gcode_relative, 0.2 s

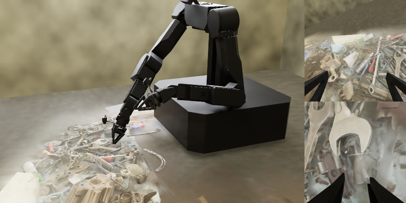R 502 -1 19, 46 20 -87, -13 -95 -29, 39. L 440 240 290, 93 2 -36, -10 -95 -31, 99. Camera 891 1694 876, -32 -88 -34, -94 34 0

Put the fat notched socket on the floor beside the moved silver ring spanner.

T1 G91 G1 X0.9 Y1.5 Z-1.1 A0.3 B0.0 C0.2 S39.7
